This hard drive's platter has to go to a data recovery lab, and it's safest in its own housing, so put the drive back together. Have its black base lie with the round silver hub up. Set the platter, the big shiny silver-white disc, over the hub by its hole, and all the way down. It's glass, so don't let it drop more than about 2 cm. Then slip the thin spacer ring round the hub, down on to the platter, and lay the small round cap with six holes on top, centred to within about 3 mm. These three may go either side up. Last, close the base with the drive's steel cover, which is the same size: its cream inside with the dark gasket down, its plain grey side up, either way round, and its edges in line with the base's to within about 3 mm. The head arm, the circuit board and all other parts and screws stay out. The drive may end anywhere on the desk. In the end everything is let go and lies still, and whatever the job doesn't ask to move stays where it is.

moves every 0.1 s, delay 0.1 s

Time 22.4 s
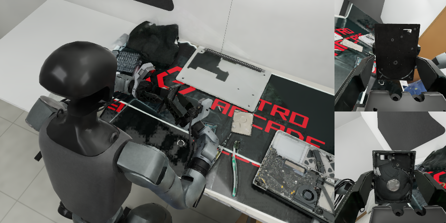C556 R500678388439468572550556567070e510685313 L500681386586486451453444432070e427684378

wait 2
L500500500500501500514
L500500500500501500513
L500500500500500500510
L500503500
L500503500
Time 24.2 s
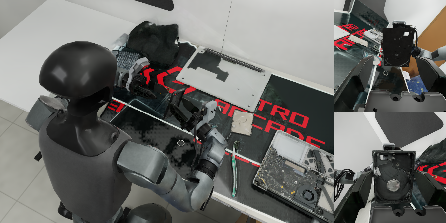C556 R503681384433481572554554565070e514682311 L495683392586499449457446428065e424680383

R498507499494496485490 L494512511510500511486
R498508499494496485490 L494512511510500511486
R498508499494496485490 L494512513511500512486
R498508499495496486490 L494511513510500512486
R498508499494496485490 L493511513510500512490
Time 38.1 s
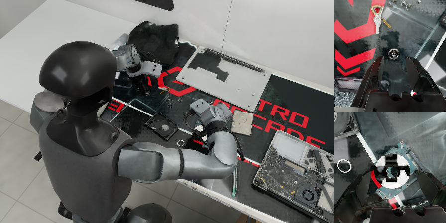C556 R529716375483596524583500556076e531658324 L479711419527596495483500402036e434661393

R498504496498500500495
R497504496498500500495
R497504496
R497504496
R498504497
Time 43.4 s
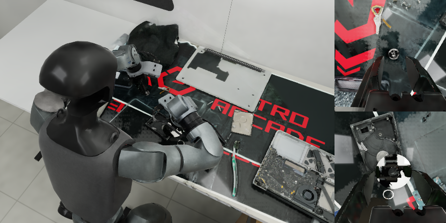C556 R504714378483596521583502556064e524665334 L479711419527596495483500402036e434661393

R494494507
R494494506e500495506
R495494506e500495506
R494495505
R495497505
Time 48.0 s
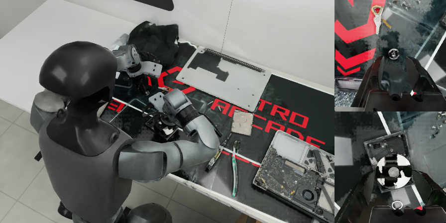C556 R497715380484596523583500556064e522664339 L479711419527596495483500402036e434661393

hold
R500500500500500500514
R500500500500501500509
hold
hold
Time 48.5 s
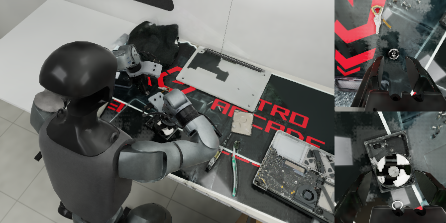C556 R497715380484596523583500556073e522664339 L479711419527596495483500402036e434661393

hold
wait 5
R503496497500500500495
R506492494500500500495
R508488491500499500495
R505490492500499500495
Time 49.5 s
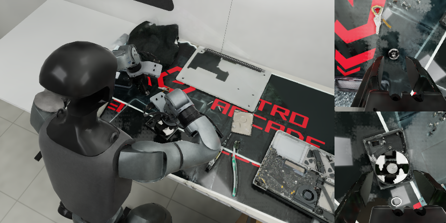C556 R499712379485596523583500555068e524663337 L479711419527596495483500402036e434661393

R506494491500499500495
R507498490500499501495e512484489
R511499488500500500495e514481486
R507500487500499501495
R502501489500498502495
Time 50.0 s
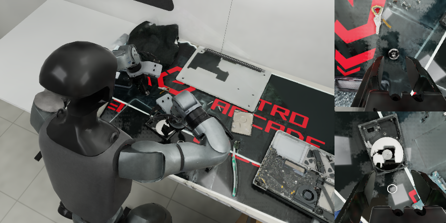C556 R503711374485596523583499555060e528658332 L479711419527596495483500402036e434661393

R505500491500499501495
R504501492499499501495
R505501493500500500495e505488492
R506502493500500500495e505488493
R505502493500500500495
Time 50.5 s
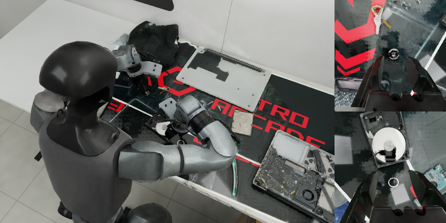C556 R506710371485596524583499555051e530655328 L479711419527596495483500402036e434661393

R502502494500499501495
R503502494499499500495
R504502494499499500495
R505502495500500500495
R506501496500500500495
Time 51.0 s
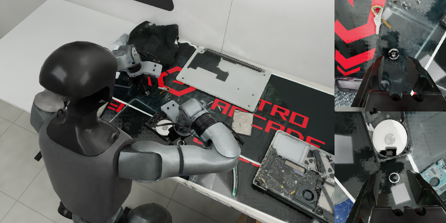C556 R507711369483596523583501556043e532652326 L479711419527596495483500402036e434661393

R505501497500500499495
R504501497500500499495
R504501496
R505501496
R505501497
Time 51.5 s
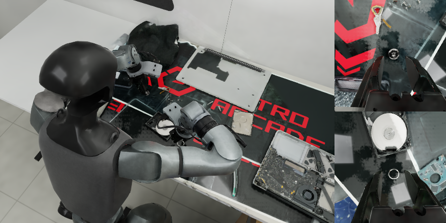C556 R508711367483596523583501556037e532651324 L479711419527596495483500402036e434661393

R505501496
R505502496
R505502496
R504502496
R503501497
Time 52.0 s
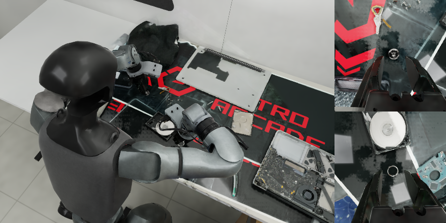C556 R510711366483596523583501556037e532651322 L479711419527596495483500402036e434661393

R502501498
R502501499
R502501499
R502501499
R502501499
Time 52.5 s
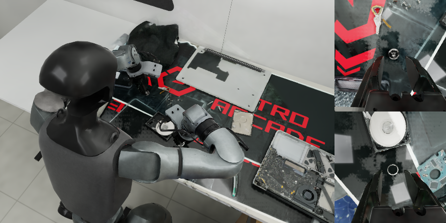C556 R510711366483596523583501556037e533650322 L479711419527596495483500402036e434661393

hold
hold
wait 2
R500503500
R500505500
R500506500
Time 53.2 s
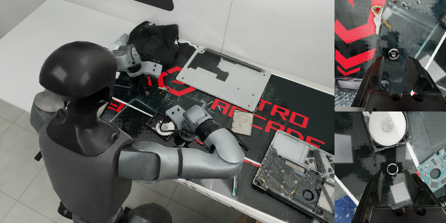C556 R510712365484596523583501556037e533651321 L479711419527596495483500402036e434661393

R499505500
R499505500
R500505501
R500505501
R499504501
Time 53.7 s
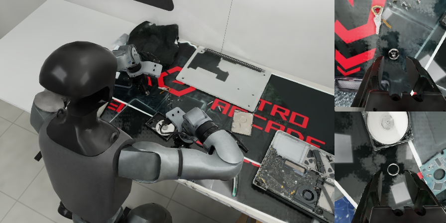C556 R511714365484596523583501556037e532652321 L479711419527596495483500402036e434661393

R499504500
R499505501
R500505501
R500505501
R500504501
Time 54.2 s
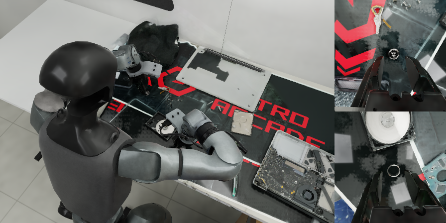C556 R510716365484596523583501556037e532653321 L479711419527596495483500402036e434661393

R499504500
R498503500
R499503498
R499503497499499501493
R498503497499499501493
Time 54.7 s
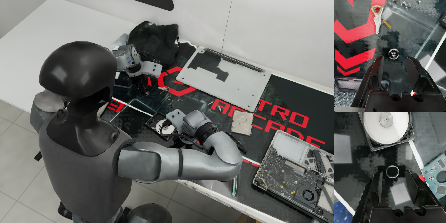C556 R511717366484596524583500556034e532653321 L479711419527596495483500402036e434661393

R498503497498500501494
R498503497
R498503496
R498503497
R498503497
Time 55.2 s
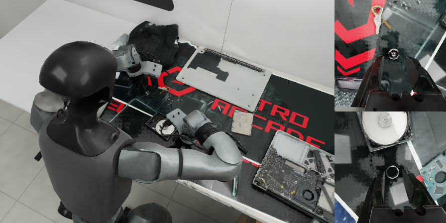C556 R511717366484596524583499556029e532653321 L479711419527596495483500402036e434661393

R498503497
R497503496498500500493
R497503496498500500493
R498503496498500500486
R498503497499500501487
R498503497499500501487
R499503496498500501493
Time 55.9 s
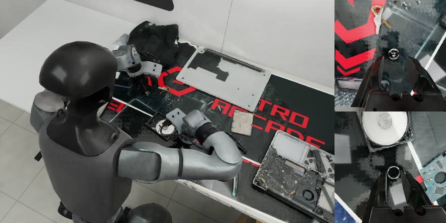C556 R511717366484596524583499556022e532653321 L479711419527596495483500402036e434661393

R499503496498500501493
R498503496498500501493
R498503496
R498503496
R498503496
R498503496
R498503496
R498503496
R498503496
R498503496
R498503496
R498503496
R498503496
R498503496
R496498498
R494493501
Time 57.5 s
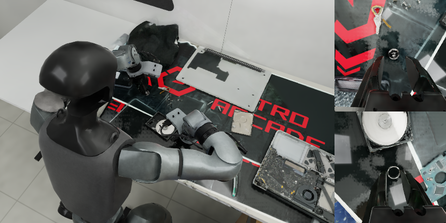C556 R511717366484596524583500556022e532653322 L479711419527596495483500402036e434661393

R493489504
R491485509
R493486509502500500490
R492490510
R490492513
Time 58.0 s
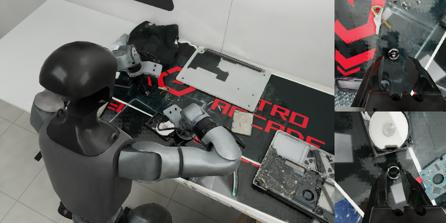C556 R507713368484596522583501556022e531653326 L479711419527596495483500402036e434661393

R488493515
R490494514
R491494513
R492494512
R494495511
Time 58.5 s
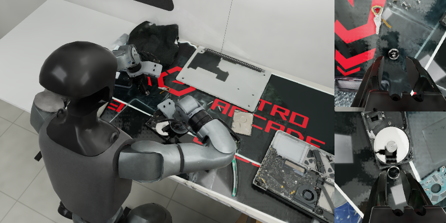C556 R503712372484596522583501556022e530655331 L479711419527596495483500402036e434661393

R494497510
R494498510e498494509
R494499510e498493508
R494500507
R494502506
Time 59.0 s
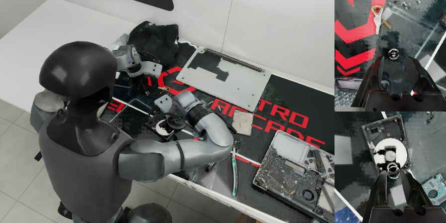C556 R501712375485596522583500556022e528654334 L479711419527596495483500402036e434661393

R494500507502500500490
R495499507
R495498507
R495499506e499495506
R495499506e499494506
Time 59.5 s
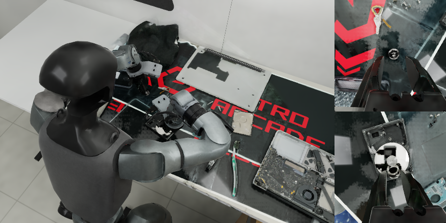C556 R500713377485596523583499556022e527655336 L479711419527596495483500402036e434661393

R495499505
R495500505
R495499506
R495498507
R496498507
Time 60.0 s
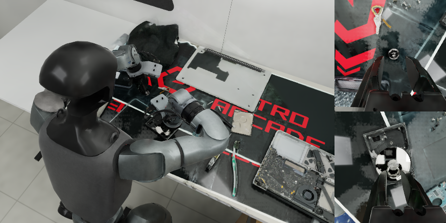C556 R498714378485596523583500556022e527655338 L479711419527596495483500402036e434661393

R496498507
R496498507
R497498506
R498497505
R499496504
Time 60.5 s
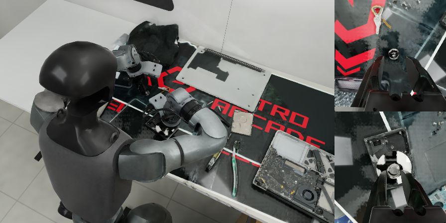C556 R497715379485596523583500556022e526655339 L479711419527596495483500402036e434661393

R499496504
R499496504
R499496504
R499497503
R499498502
R499499502
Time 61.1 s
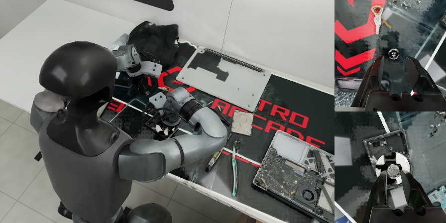C556 R497714380485596524583499556022e526655340 L479711419527596495483500402036e434661393

hold
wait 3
R499501500
R499503500
R499504500
R500505499
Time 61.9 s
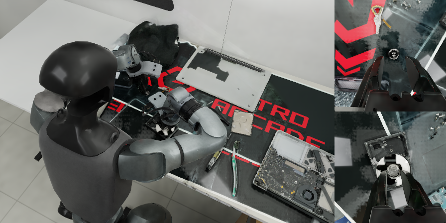C556 R496714381484596524583500556022e525655340 L479711419527596495483500402036e434661393

R500505498
R501505498
R501505498
R501505498
R501504498
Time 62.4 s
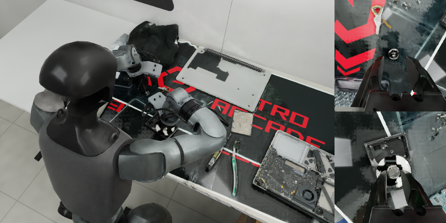C556 R496715381484596525583499556022e525655340 L479711419527596495483500402036e434661393

R500503498
R501503497
R501503497
R501503497
R501503498
R501502498
R501502498
R501502498
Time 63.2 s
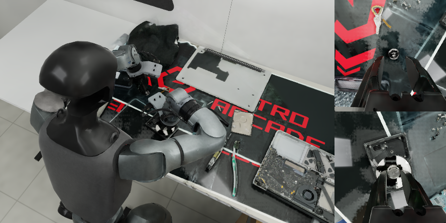C556 R496715381484596525583499556022e525656340 L479711419527596495483500402036e434661393

R500502498
R500502498
R500502498
R500500498
R500497498
R501496498
R503496499
R502496500
R500495502
R500496503
R500496503
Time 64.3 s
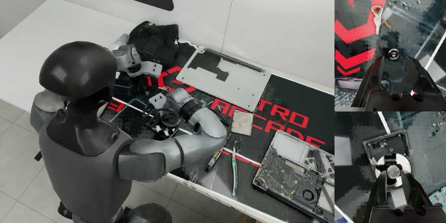C556 R497715380485596523583499556022e526655340 L479711419527596495483500402036e434661393

R500496503
R500496503
R500496503
R499497502
R499498501
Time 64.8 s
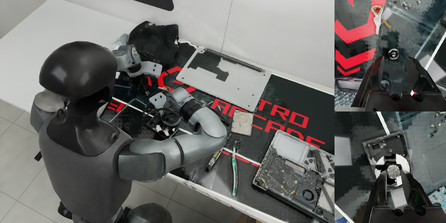C556 R497714380485596524583499556022e526655340 L479711419527596495483500402036e434661393

hold
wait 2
R500501499
R501502498
R501503498
R500504498
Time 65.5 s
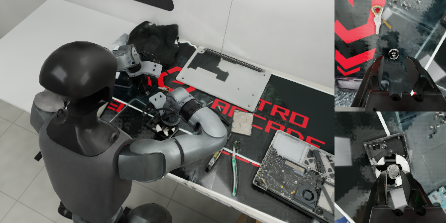C556 R497714380485596524583499556022e526655340 L479711419527596495483500402036e434661393

R500504499
R500505498
R500505499
R500505499
R500504499
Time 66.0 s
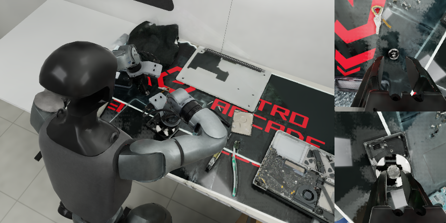C556 R497715380484596524583499556022e526655339 L479711419527596495483500402036e434661393

R500503498
R501503498
R500503498
R500502499
R500502499
R500501499
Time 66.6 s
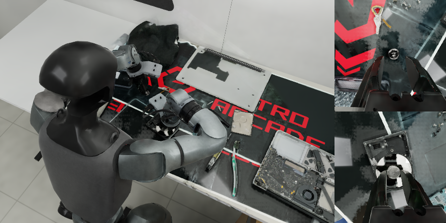C556 R497715380484596524583499556022e526656339 L479711419527596495483500402036e434661393

hold
hold
R500501500500500500514
R500501500500500500509
R500501499500500500506
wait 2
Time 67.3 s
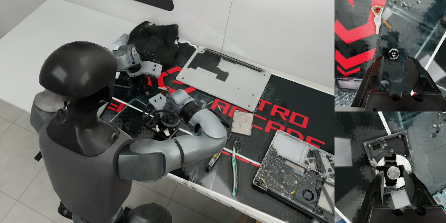C556 R497715380484596525583499556031e526655339 L479711419527596495483500402036e434662393

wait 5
R505496500500502500540 L501505500
R509491500501503500540 L501511501
R511488501502504501538 L501514501
R510485503503504501520 L500514501
R508484506504504502508 L499511501
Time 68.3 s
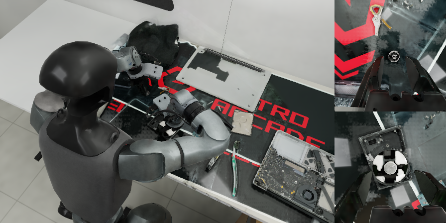C556 R502713379487596525585498552080e527654337 L480714419527596495482500402036e435663392

R509485506504504502500 L499510501
R511487508505505502500 L498508501
R513489508506506502500 L499506500
R513491508506506502500 L498504499
R515492508506506501500 L498504499
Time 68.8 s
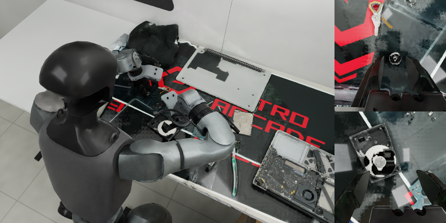C556 R507711379488595529589498545081e530652333 L480716420528596495483500402036e435663392

R514492509506505501500 L498504499500500501495
R516492509506506501500 L498504499499500501495
R517492510506506501500 L497504499500499501495
R517493510506506500500 L498504500500499501495
R518493510506506500500 L498503500500499501495
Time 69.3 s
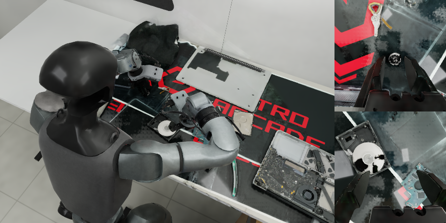C556 R513710380489593534593498537081e531651329 L480716419528596495482500402030e435664392

R518494509506506500500 L497504500500499501495
R519494509506506500500 L498503499500500501495
R519494509506506500500 L498503500500500501495
R519493509507506500500 L497504500500499501495
R519493509507506500500 L497504500500499501495
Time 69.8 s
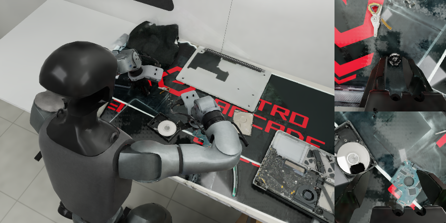C556 R521710380491592538596497528081e532650326 L480716419528596495482500402023e435664392

R519493509507506500500 L497503500500500501495
R519493510506506500500 L497504500500499501495
R520493509506506500500 L497503500500499501495
R520493509506506500500 L497503500500499501508
R521493508506506500500 L497503500
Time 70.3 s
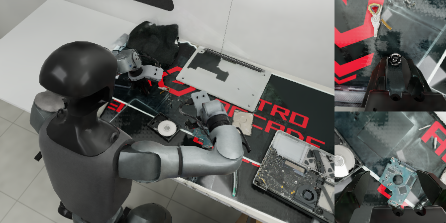C556 R528710381494590543598497520081e532650323 L480716419529596495482500402021e435664392

R521493509506506500500 L497503500
R521493509506506499500 L497503500
R521493508506506499500 L497503500
R521492508506507499500 L497503500
R521492508506507499500 L497503500
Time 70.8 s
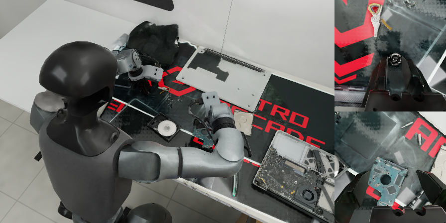C556 R535710382497588547599497511081e533650322 L480716419529596495482500402021e435664392

R521492508507506500500 L497503500
R521493508506506500500 L497503500
R522492508506506499500 L497503500
R522492508506507499500 L497503500
R520492508507506499500e499505500 L497503500
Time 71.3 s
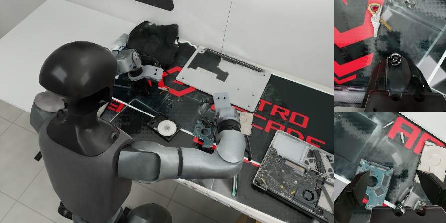C556 R542710383501586551600497502081e533651322 L480716419529596495482500402021e435664392

R520493508506506499500 L497503500
R521492508506506499500 L497503500
R522491509506506499500 L497503500
R522491508506506499500 L497503500
R521492508506506499500 L497503500
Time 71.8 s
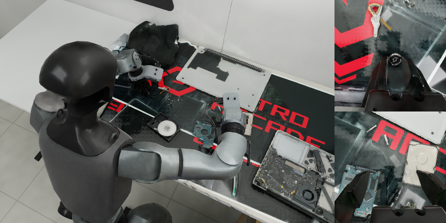C556 R550711383505584554600498492081e532653322 L480716419529596495482500402021e435664392

R515491508505504499500 L497503500
R514492508505503499500 L497503500
R514493507505503499500 L497503500
R514494507505504499500 L497503500
R514494507505504499500 L497503500
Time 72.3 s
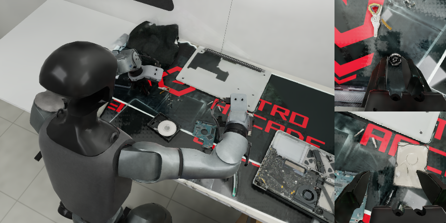C556 R555712384509582556599500486081e532654323 L480716419529596495482500402021e435664392

R512494507505503499500 L497503500
R512494507505503498500 L497503500
R511494507504503498500 L497503500
R510495507504503499500 L497503500
R510495505503502499500 L497503500
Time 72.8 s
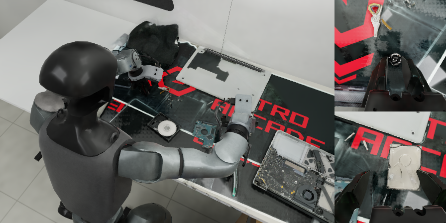C556 R558713385511581557598500481081e531655324 L480716419529596495482500402021e435664392

R510493506504502499500 L497503500
R509493506504502498500 L497503500
R508494506503502498500 L497503500
R508493507503501498500 L497503500
R507494505503501499500 L497503500
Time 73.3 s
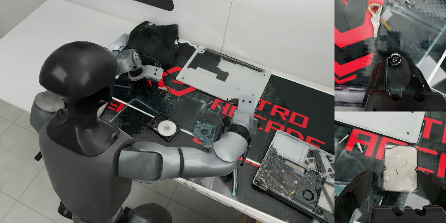C556 R561713385513580558598500478081e531656325 L480716419529596495482500402021e435664392

R507494505503501499500 L497503500
R507494505503501498500 L497503500
R508495504503501498500 L497503500
R508494506503501498500 L497503500
R507495505503501499500 L497503500
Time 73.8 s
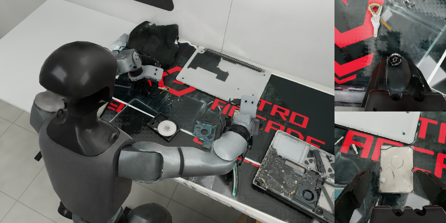C556 R562713385514579559597501477081e530656327 L480716419529596495482500402021e435664392

R508495505503502499500 L497503500
R508495505503501498500 L497503500
R506495505502501498500 L497503500
R505493505 L497503500
R504493505 L497503500
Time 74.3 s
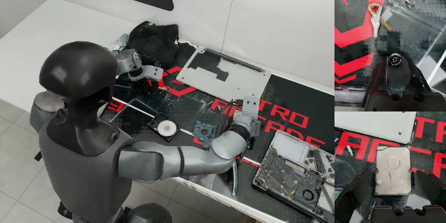C556 R564714385515579560597501474081e530657328 L480716419529596495482500402021e435664392

R503493505 L497503500
R502494505 L497503500
R502493504 L497503500
R502495503 L497503500
R501497502 L497503500
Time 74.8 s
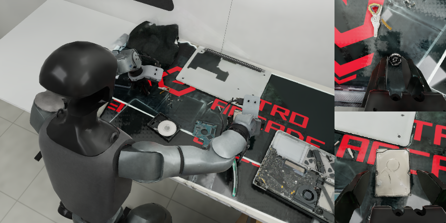C556 R564713386515578561597501475081e530657328 L480716419529596495482500402021e435664392

R502498501 L497503500
L497503500
L497503500
L497503500
L497503500
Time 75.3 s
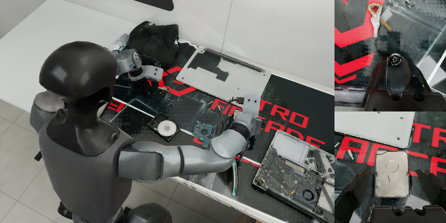C556 R565712387516578561597500475081e530657328 L480716419528596496483501401021e435664392

L497503500
L501490489
L505477478
L510476466
L516480460
L517485459
L516490458
